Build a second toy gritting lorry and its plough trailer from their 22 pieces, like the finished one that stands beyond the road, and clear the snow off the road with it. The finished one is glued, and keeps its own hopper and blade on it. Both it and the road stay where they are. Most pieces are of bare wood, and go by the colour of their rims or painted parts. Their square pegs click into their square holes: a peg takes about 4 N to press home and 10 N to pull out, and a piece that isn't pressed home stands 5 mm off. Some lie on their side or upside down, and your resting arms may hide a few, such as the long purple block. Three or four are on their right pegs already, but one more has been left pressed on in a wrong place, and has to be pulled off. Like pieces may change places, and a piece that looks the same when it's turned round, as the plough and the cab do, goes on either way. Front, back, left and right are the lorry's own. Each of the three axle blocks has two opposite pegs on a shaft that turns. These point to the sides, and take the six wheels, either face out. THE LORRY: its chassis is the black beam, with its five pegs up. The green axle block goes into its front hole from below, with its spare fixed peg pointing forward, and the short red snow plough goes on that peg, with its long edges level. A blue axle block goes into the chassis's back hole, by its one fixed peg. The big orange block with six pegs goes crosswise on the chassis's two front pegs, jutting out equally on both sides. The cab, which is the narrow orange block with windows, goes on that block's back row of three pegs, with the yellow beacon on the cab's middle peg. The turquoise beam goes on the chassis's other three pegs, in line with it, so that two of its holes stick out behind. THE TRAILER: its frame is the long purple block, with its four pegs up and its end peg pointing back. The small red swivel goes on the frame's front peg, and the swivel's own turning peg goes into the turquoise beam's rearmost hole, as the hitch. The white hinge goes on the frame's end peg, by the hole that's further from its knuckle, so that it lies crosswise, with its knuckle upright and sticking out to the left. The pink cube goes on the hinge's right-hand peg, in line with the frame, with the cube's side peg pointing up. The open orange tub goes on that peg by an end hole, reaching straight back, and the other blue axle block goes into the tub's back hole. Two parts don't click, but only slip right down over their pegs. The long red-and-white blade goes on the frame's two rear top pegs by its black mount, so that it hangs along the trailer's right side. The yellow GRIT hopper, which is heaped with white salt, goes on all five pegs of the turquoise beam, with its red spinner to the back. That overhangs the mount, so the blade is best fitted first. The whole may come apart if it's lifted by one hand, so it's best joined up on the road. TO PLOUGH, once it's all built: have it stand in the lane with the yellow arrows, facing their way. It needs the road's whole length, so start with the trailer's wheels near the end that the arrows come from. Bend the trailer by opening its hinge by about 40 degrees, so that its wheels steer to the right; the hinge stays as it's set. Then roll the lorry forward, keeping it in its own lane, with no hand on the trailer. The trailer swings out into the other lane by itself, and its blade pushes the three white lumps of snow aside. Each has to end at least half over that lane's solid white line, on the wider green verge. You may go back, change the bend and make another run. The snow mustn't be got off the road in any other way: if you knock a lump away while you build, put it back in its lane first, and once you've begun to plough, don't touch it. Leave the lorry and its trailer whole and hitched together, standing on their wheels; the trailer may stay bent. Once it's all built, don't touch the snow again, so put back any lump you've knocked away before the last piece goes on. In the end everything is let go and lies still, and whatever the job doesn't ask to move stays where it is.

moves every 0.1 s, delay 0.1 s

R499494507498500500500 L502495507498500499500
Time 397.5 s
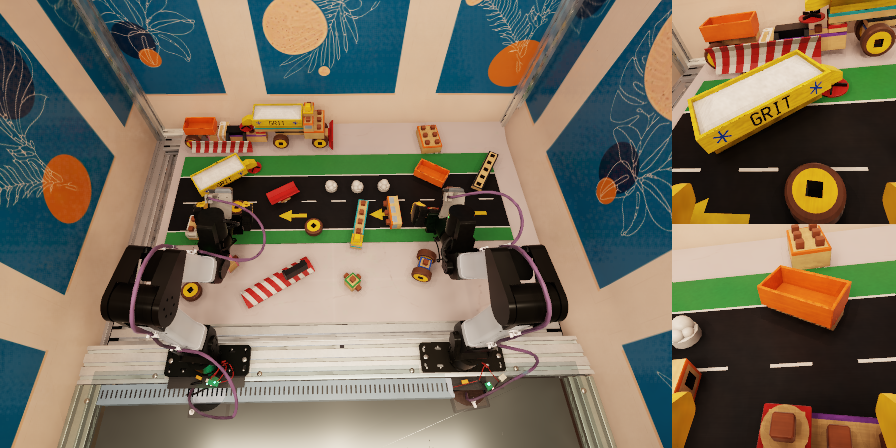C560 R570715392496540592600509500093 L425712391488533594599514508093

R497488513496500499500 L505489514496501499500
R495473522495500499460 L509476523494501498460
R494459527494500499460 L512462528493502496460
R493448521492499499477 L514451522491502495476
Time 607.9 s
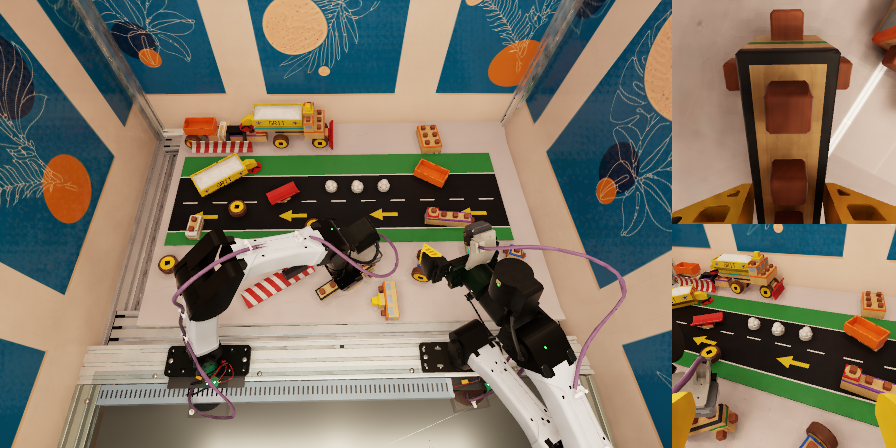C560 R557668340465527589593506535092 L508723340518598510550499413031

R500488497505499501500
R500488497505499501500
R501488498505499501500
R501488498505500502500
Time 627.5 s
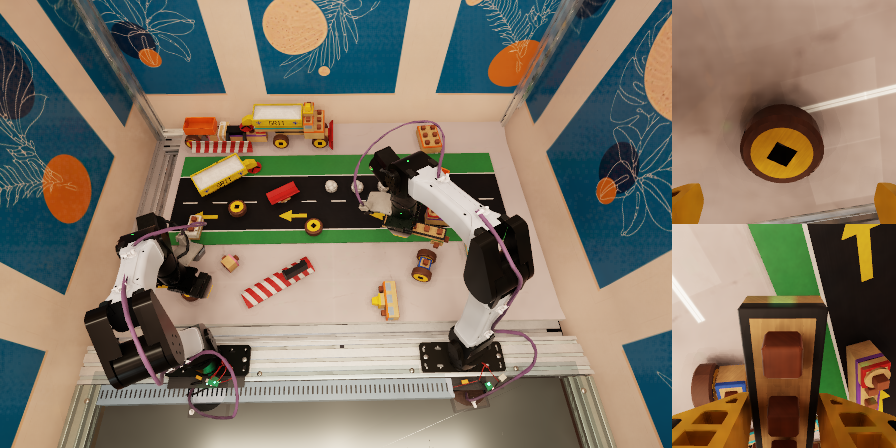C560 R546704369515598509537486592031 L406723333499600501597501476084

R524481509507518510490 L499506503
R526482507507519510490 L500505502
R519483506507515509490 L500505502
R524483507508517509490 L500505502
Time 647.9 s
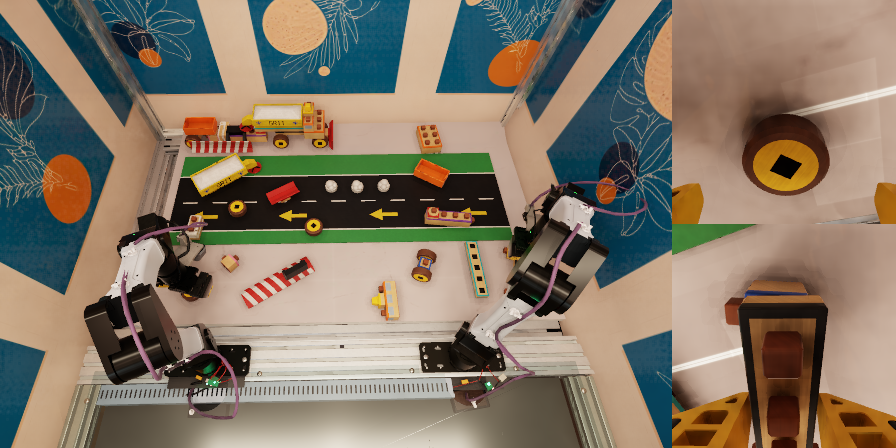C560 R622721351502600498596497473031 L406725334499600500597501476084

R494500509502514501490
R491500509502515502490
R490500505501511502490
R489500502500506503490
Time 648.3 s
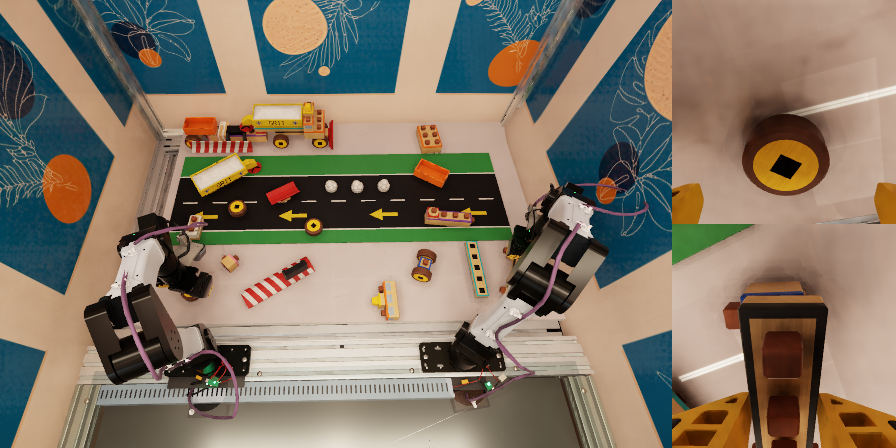C560 R621721352501600497592498461031 L406725334499600500597501476084

R491500501500503502490
R494500500500498502490
R497500499500493501490
R498500499500492501490
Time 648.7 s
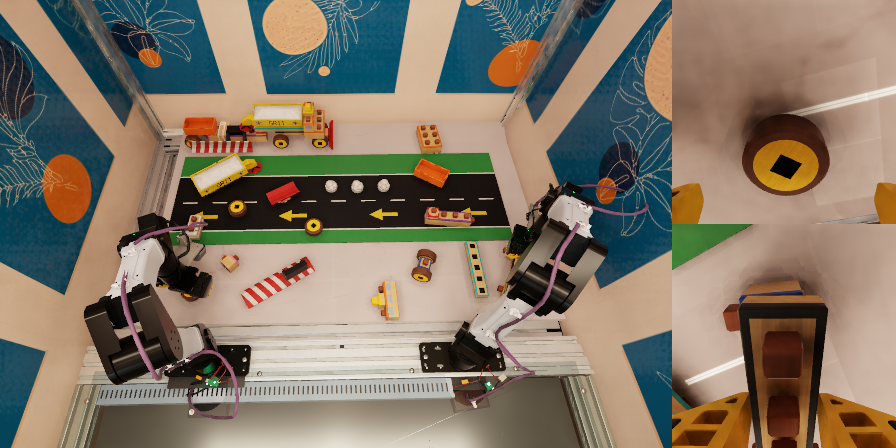C560 R621721352502600497592497460031 L406725334499600500597501476084

R497503498499493502490
R496505498499495503490
R495505498499496503490
R494505498499496503490
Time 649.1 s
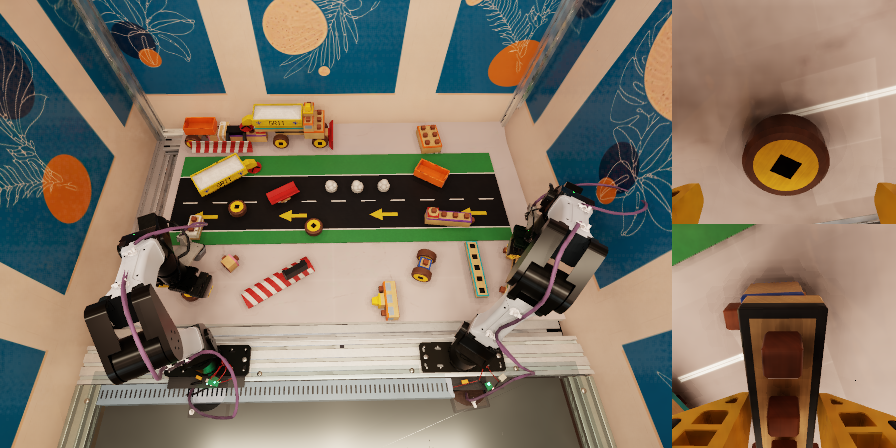C560 R621721352502600497593497464031 L406725334499600500597501476084

R494505498499497503490
R494505498499497503490
R494505498499498503490
R494505498499498503490
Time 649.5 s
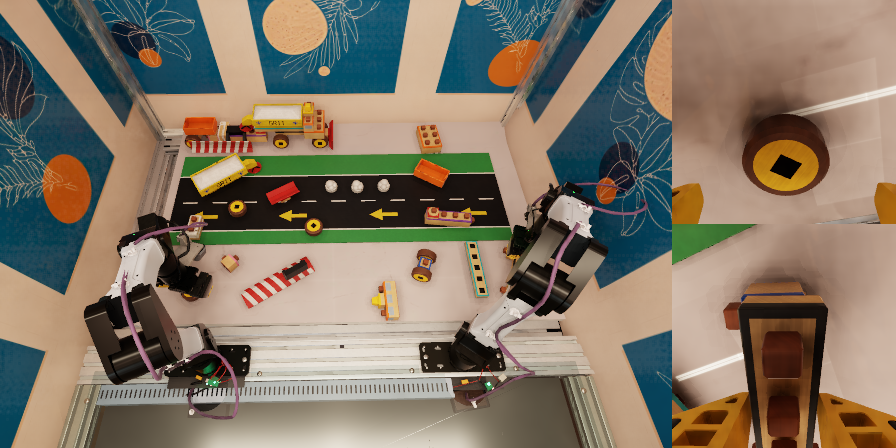C560 R621721352502600497594497465031 L406725334499600500597501476084

R494505498499498503490
R494505498499498503490
R497497499500499502490
R500489500500500500490
R499484500
R499479501
R500478501
R500479501
R498483500
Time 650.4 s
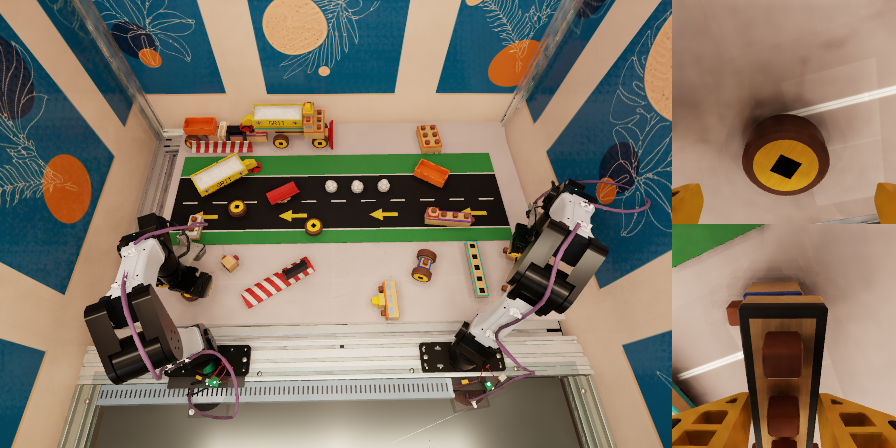C560 R622719352502600497594497465031 L406725334499600500597501476084

R498486499
R499486500
R499487501
R499487501
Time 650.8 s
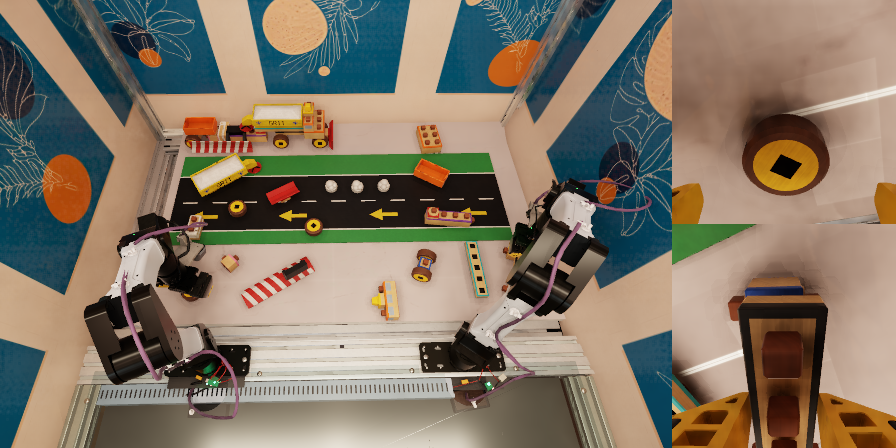C560 R621719352501600496594497465031 L406725334499600500597501476084

R500487501
R500486501
R500487501
R500487501
R500487502
R500487501
R500487501
R500487502
R500487502
R500486501
R500486501
R500487502
R500487502
R500486502
R500486502
R500487502
R500487502
R500487501
R500487501
R500487502
R499490501
R498493501501499500490
R497496500
R496499500501499501490
R496501499500498502490
R496502500
R497500502
R497500502
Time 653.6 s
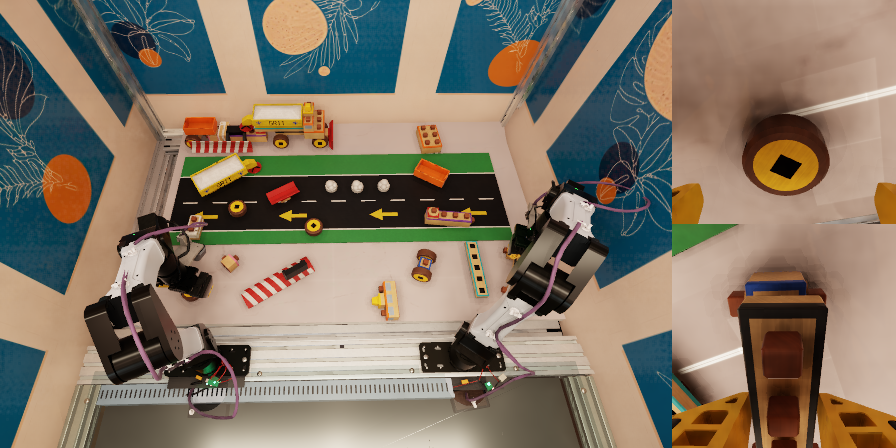C560 R621720351501600495594498465031 L406725334499600500597501476084

R498498502
R498498502
R497498502
R497498502
R497498502
R498498503
R498497503
R498497502
R498497502
R498497502
R498497502
R499497502
R499498502
R499497502
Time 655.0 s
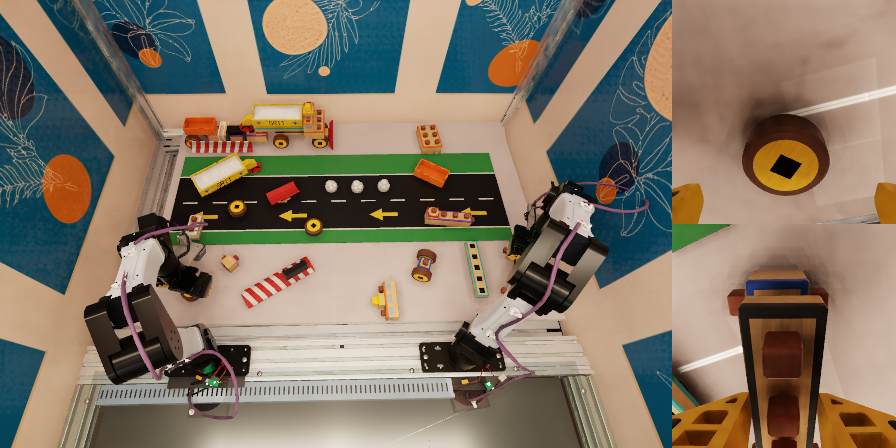C560 R621720351500600494594498466031 L406725334499600500597501476084

R499497502
R500497502
R500497501
R499497502
R499497502
R499497502
R500497501
R500497501
R499497502
R498500502
R498503503503500501490
R499503502
R498502502
R498499504
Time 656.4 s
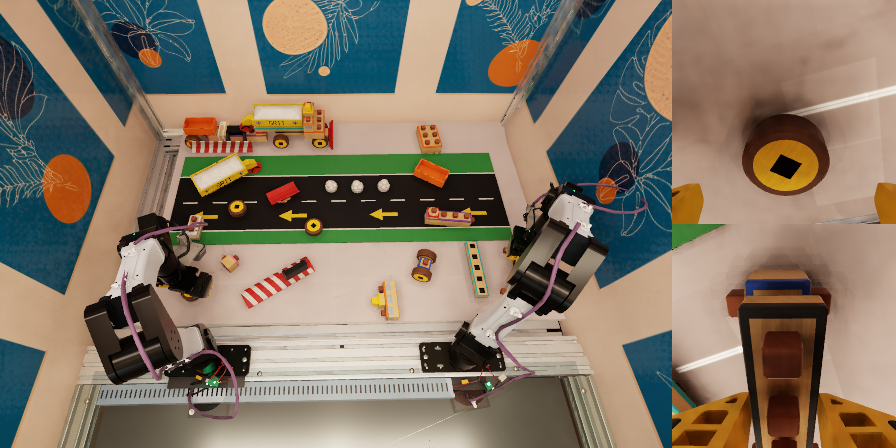C560 R620721351500600494594498466031 L406725334499600500597501476084

R498498504
R498498503
R498498503
R498498503
R497498503
R498498503
R498498503
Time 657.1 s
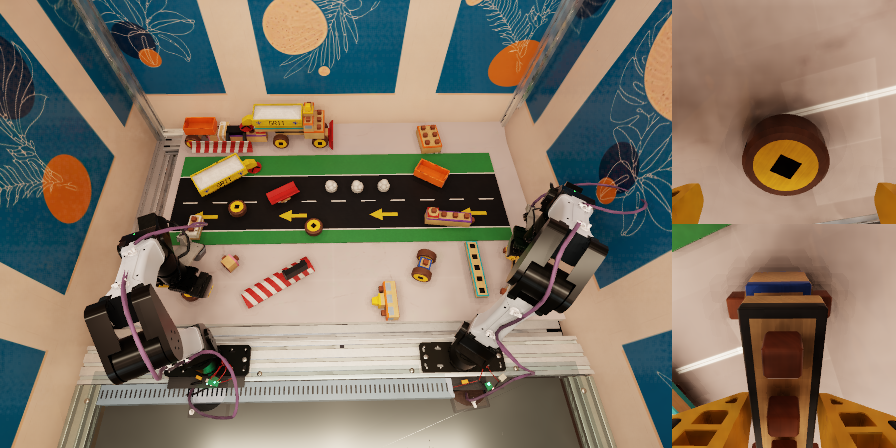C560 R620721351500600495594498466031 L406725334499600500597501476084

R498498503
R498498502
R498498502
R498498502
R498498502
R498498502
R498498502
R499498501
R499498501
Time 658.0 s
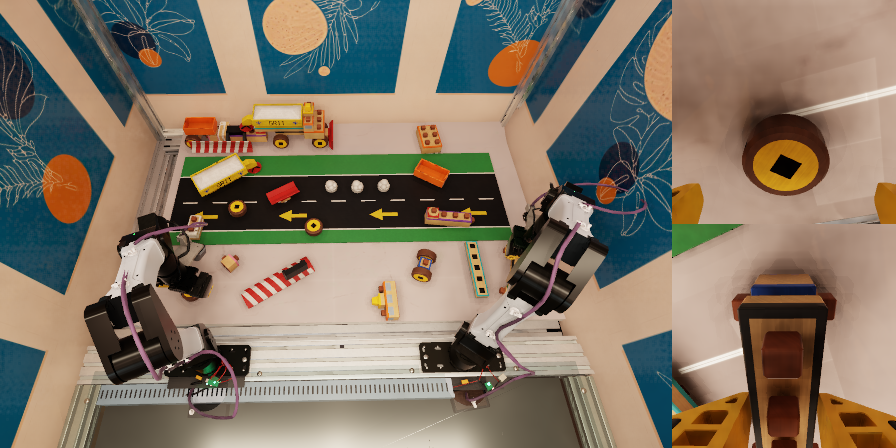C560 R620721351499600496594499466031 L406725334499600500597501476084

R500498501
R500498501
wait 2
R500498500
hold
R500500500
R501501500
R501502500
hold
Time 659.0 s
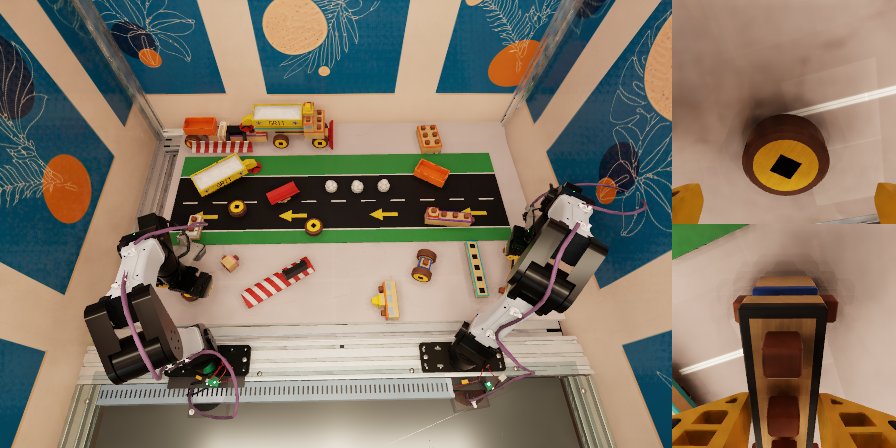C560 R620722352499600497594499466031 L406725334499600500597501476084

R500503499
R500503500
R500502500
hold
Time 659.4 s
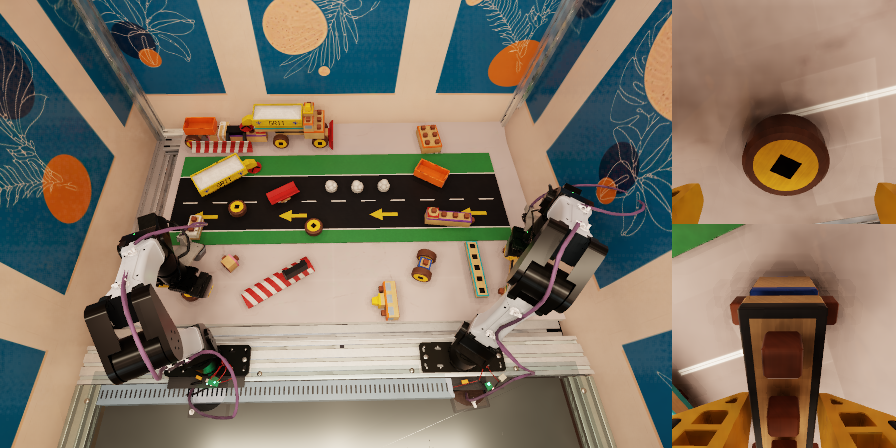C560 R620722351500600497594499467031 L406725334499600500597501476084

hold
hold
R499504499499500500490
R499508498
R497510496498500502490
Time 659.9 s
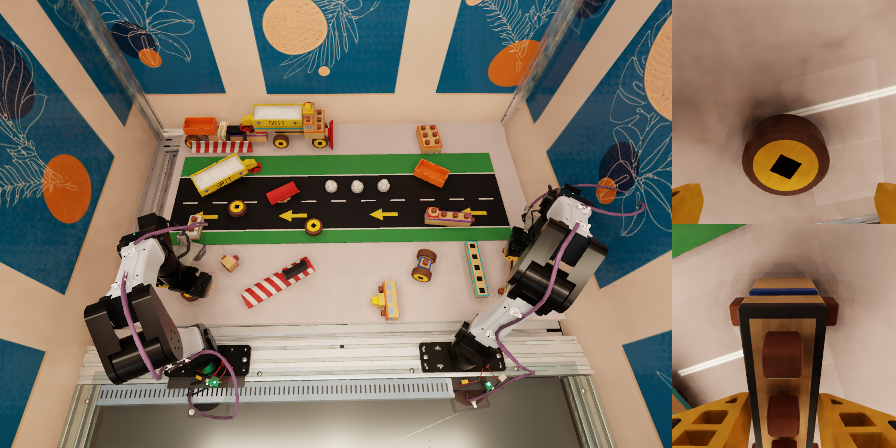C560 R620723351500600497594499467031 L406725334499600500597501476084

R496510493496500502490
R495511491495500503490
R493512489494500504490
R492513487493500504490
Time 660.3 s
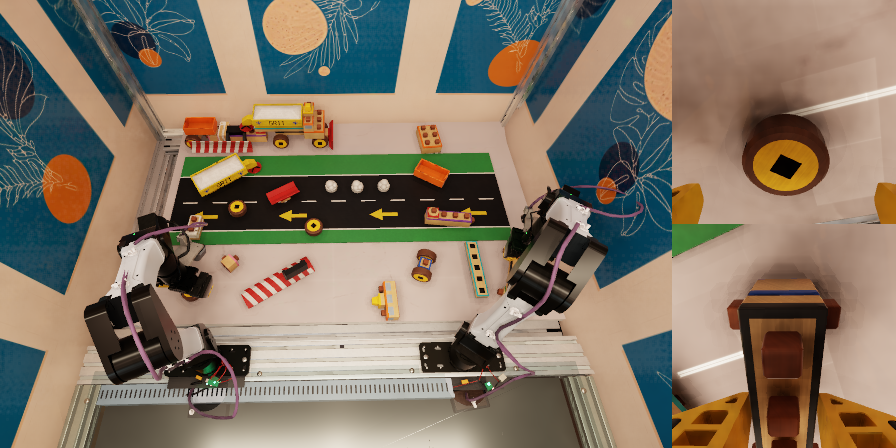C560 R620724351500600497594499467031 L406725334499600500597501476084

R491513485492500505490
R492512487491500503490
R491512487491500502490
R491513485493500503490
R492513484495501504490
R493513485494501506490
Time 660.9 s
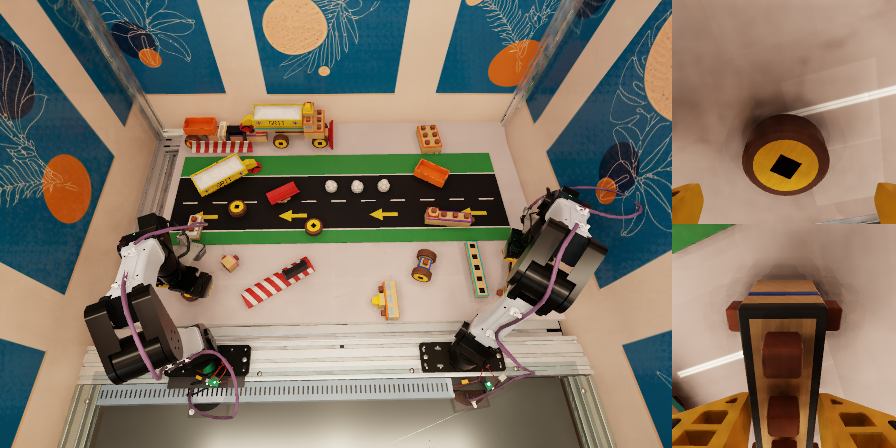C560 R620724351500600498594499467031 L406725334499600500597501476084

R493512486492500508490
R493511488490500507490
R493510489488500506490
R495507492492500503490
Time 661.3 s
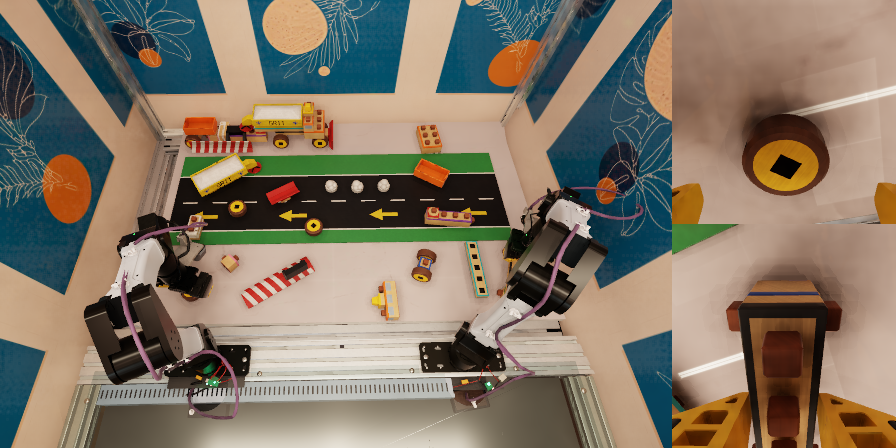C560 R620724351499600498594500467031 L406725334499600500597501476084

R498504495496500501490
R500502497498501500490
R502500500500501499490
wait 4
L499505500499500500500
L499509501498500500500
L499510500
